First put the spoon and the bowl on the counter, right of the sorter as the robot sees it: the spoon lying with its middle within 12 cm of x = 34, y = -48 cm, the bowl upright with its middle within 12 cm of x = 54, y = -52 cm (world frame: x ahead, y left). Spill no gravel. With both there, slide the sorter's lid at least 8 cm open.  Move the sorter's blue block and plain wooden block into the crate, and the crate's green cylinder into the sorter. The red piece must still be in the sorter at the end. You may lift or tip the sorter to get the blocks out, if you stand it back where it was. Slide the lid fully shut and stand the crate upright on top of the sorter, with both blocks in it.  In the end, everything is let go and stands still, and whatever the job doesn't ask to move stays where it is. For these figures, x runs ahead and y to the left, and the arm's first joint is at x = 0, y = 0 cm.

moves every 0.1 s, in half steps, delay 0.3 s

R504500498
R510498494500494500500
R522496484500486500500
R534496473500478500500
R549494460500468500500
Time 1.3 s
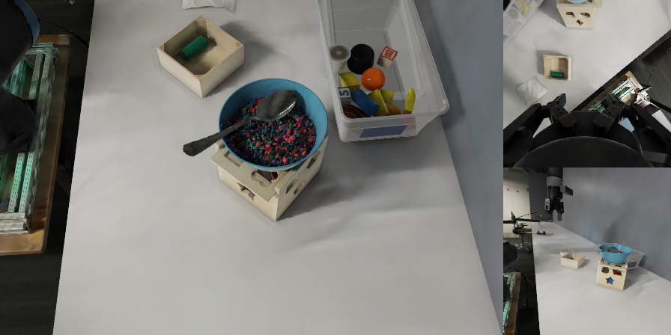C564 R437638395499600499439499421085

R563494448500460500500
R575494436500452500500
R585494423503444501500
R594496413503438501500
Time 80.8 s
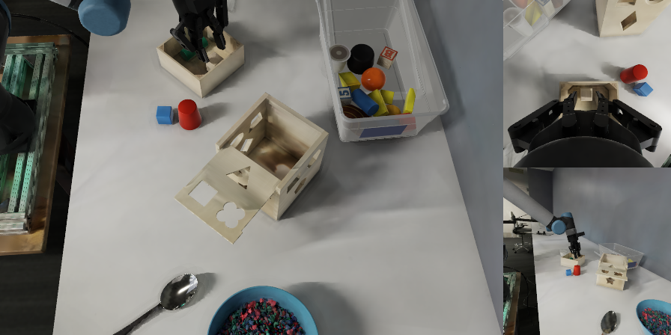C564 R478698413524594477432499427040

R500472500
R502482499
R502488499
R502492499
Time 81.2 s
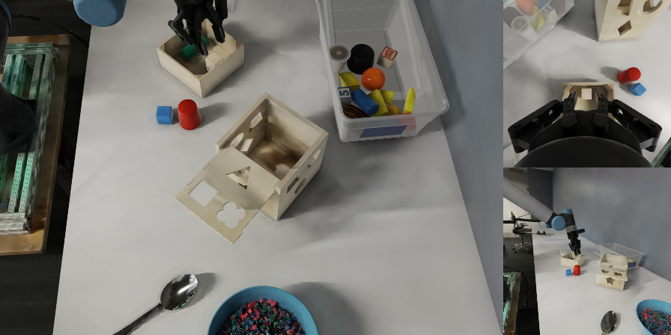C564 R478693413524594477432499427040

R500494500
R500496500
hold
hold
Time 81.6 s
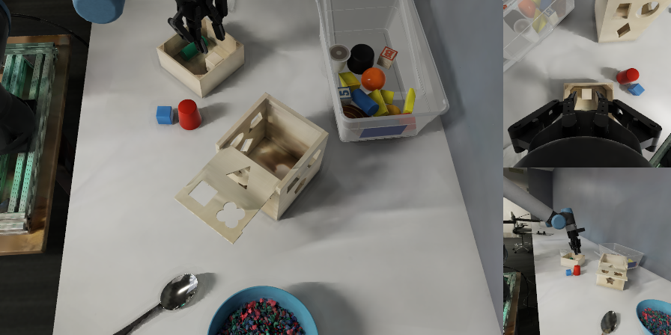C564 R478692413524594477432499427040

hold
R500500500500498500500
R500502500499494503500
R498504501499486507500
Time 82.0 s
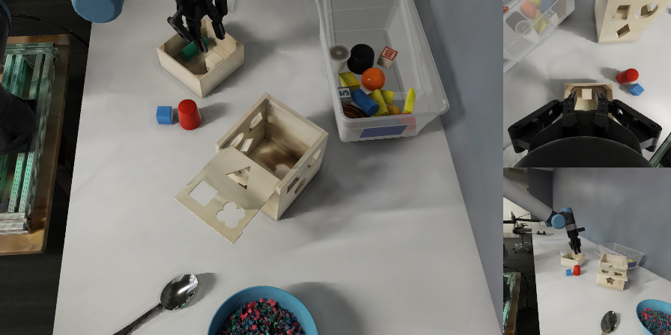C564 R478692413524594477432500427040

R497506503498476512500
R495508504499466518500
R494510507500456522500
R492512508500446526500
R493512509502438530500
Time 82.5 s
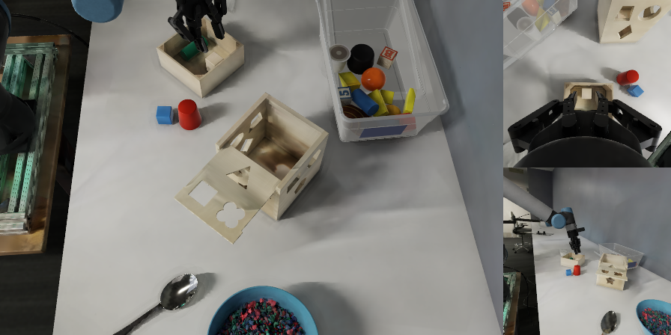C564 R478692414523595478437497422040

R491512510502432532500
R489512511506426534500
R488510514508420534500
R486508514512416534500
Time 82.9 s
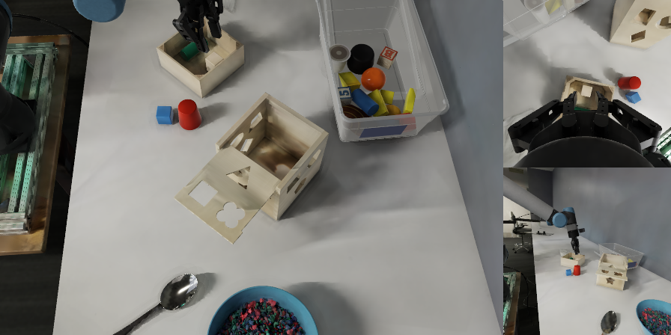C564 R477693415518597483457492410040

R485506515514414533500
R485504515517412530500
R483502516519412529500
R483500516520414526500
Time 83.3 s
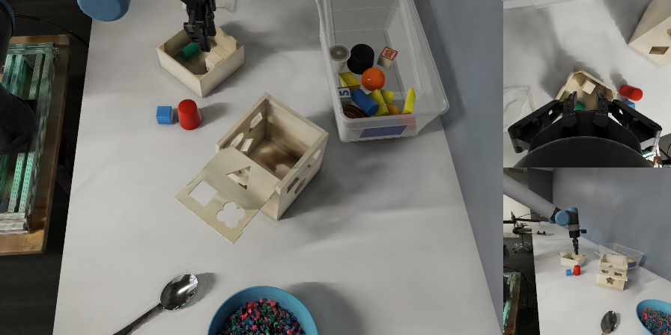C564 R476693417508599490490491401040

R484498518523416523500
R485496517524420520500
R485494517525424518500
R486494514524430516500
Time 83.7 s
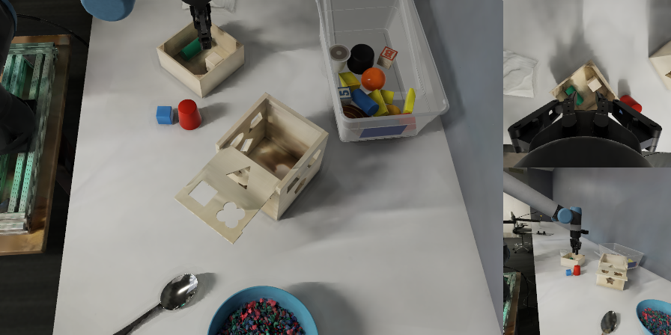C564 R473693419499600499527499404040

R488494514522436512500
R489494511522444510500
R491494510520454507500
R492494508516464506500
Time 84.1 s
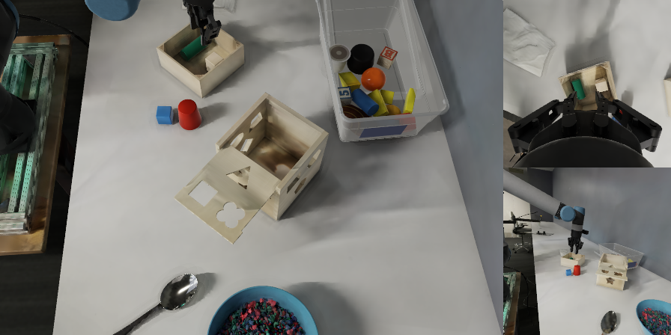C564 R472692421491599507555511417040

R493496505512474504500
R497500503508484503500
R498502501505490502500
hold
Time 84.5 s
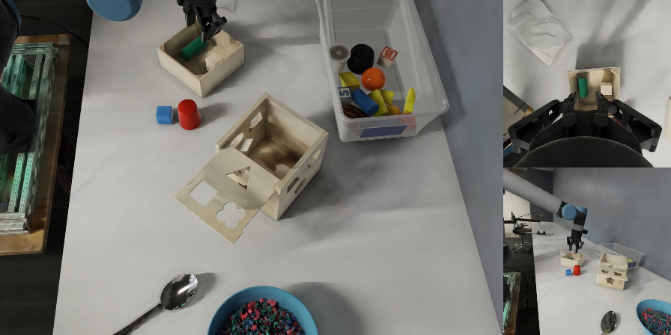C564 R471691422486598513569519430040

hold
hold
hold
hold
